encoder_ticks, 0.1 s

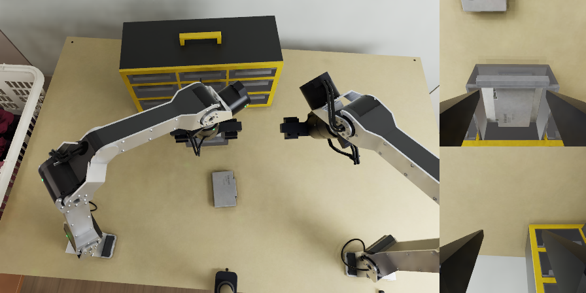R joints 37 87 73 -54 10 27, 300 -170 145, 40 6 -91, -13 99 0, 71. L joints -47 109 91 -64 -13 -58, 282 79 103, 25 5 -97, -15 99 1, 77. Camera -45 22 794, 40 3 -92, 7 -100 0
2469,3034,2883,1432,2163,2350,71,1513,3289,3087,1316,1904,1394,77

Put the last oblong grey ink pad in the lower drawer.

2469,3034,2883,1432,2163,2350,72,1484,3261,3052,1319,1899,1361,78
